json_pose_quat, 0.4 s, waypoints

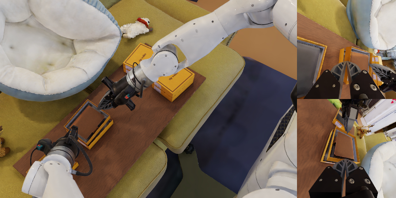R 571 9 91, 48 62 -63, 75 9 66, 0. L 573 151 74, 46 -59 -66, 5 -73 68, 0. Camera 114 362 974, 32 -45 -83, -81 -59 0
{"right": {"position": [0.571, 0.009, 0.091], "rotation": [0.020, 0.518, 0.739, 0.430], "gripper": 0.000}, "left": {"position": [0.573, 0.151, 0.074], "rotation": [0.352, 0.905, 0.109, 0.212], "gripper": 0.000}}

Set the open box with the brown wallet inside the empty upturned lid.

{"right": {"position": [0.569, 0.017, 0.086], "rotation": [0.004, 0.515, 0.731, 0.447]}, "left": {"position": [0.572, 0.151, 0.075], "rotation": [0.339, 0.911, 0.102, 0.212]}}
